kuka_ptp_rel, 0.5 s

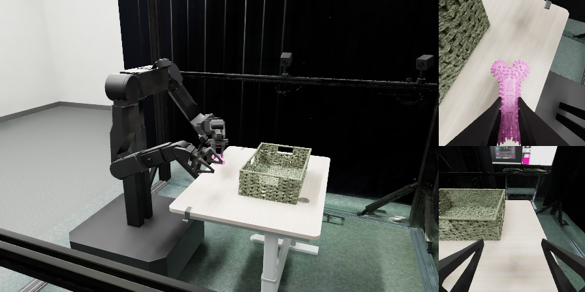R joints 1 5 -1 -114 -5 -1 42, 448 -231 147, 95 0 -32, 0 -100 1, 99. L joints 26 -21 -45 103 39 -16 -72, 375 -2 84, 23 -52 -82, -91 -40 1, 24. Camera 887 -1406 693, -32 88 -34, 94 34 0

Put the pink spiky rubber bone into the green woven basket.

L: PTP_REL {A1 0.09, A2 -0.45, A3 0.72, A4 1.10, A5 1.02, A6 0.42, A7 0.86}
L: GRIP(0.0)
